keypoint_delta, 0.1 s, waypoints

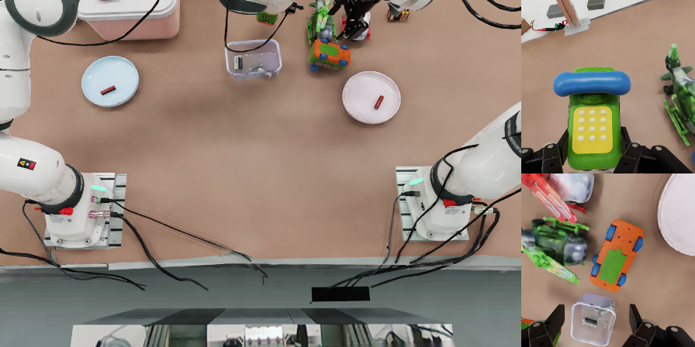R 205 846 695, -41 91 3, 26 15 -95, 78. L 17 861 782, -6 82 57, 96 21 -19, 61. Camera 1030, -1 96 28, 100 1 0

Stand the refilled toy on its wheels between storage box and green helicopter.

R487512491556523510526507494 L508548540468506481544532459
